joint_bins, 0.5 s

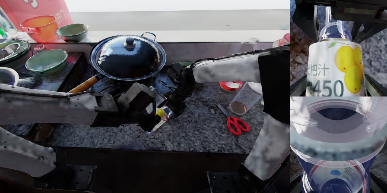R joints 33 107 69 -44 -25 77, 264 -59 55, -12 42 -90, -70 -68 -22, 64. L joints -61 83 46 -12 -10 -8, 212 -5 114, 47 -48 -74, -74 -67 -3, 60. Camera -79 0 566, 65 5 -75, 5 -100 -3

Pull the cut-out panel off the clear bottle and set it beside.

129 126 127 129 130 130 148 127 124 129 122 127 127 141
